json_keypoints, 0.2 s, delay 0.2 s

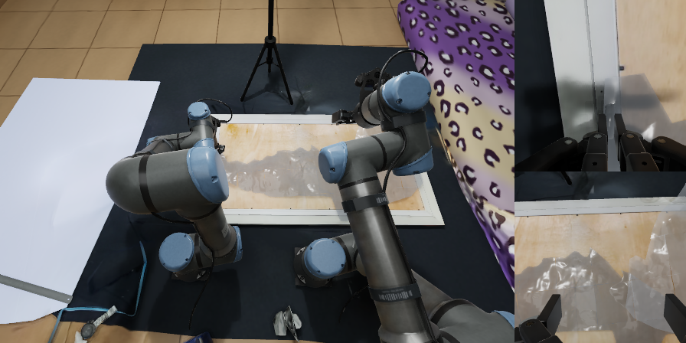R 369 -303 424, 47 0 -88, 0 -100 0, 88. L 450 201 54, 0 0 -100, -3 -100 0, 8. Camera -137 -40 1051, 46 3 -89, 4 -100 -1
{"right": {"points": [312.3, -302.3, 530.1, 368.9, -248.7, 424.2, 368.8, -356.3, 424.4]}, "left": {"points": [450.6, 201.3, 174.4, 449.7, 187.3, 54.4, 450.6, 215.5, 54.4]}}

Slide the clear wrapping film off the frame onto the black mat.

{"left": {"points": [446.9, 211.6, 198.7, 446.3, 201.8, 78.7, 447.0, 221.9, 78.7]}}
